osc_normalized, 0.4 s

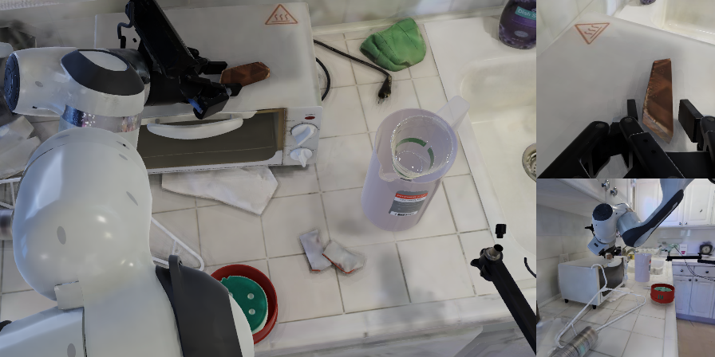R 752 -80 219, 33 -77 -55, -92 -40 0, 44. Camera 129 -67 1076, 46 -6 -89, -12 -99 0

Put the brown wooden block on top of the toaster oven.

[-0.193, 0.198, 0.146, 0.000, 0.000, 0.000, -0.01]
